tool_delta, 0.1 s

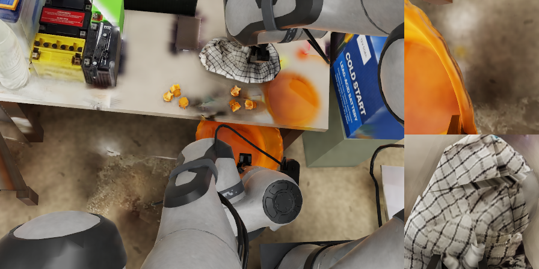R 231 830 526, 0 100 0, -4 0 100, 32. L 214 950 252, 0 94 34, -2 34 -94, 5. Camera 1234, 13 93 35, 99 -14 0

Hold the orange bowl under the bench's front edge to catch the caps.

R505454498500500500468 L500500500500500500495
